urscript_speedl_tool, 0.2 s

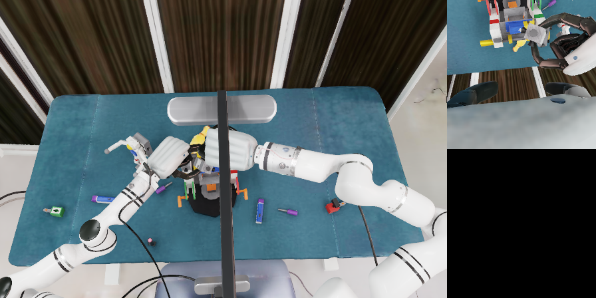R -13 736 423, -17 86 48, -99 -15 -7, 57, tips -12 89 131, -26 135 150, -24 69 86, -40 74 74, -55 78 62. L -63 860 438, 73 67 9, 36 -50 78, 23, tips -13 96 118, 3 119 149, 10 72 83, 28 75 80, 45 79 71. Camera 1238, -1 87 49, 100 1 0

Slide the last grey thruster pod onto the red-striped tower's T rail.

speedl(in_tool([0.001, 0.006, 0.002, -0.02, 0.02, -0.03]), a=5) # right
rq_move(102) # right
set_thumb([0.000, 0.000, 0.000]) # right
set_index([0.000, 0.000, 0.000]) # right
set_middle([0.000, 0.000, 0.000]) # right
set_ring([0.000, 0.000, 0.000]) # right
set_little([0.000, 0.000, 0.000]) # right
speedl(in_tool([-0.046, 0.083, -0.007, -0.64, -0.18, 0.04]), a=5) # left
rq_move(255) # left
set_thumb([0.000, 0.000, 0.000]) # left
set_index([0.000, 0.000, 0.000]) # left
set_middle([0.000, 0.000, 0.000]) # left
set_ring([0.000, 0.000, 0.000]) # left
set_little([0.000, 0.000, 0.000]) # left
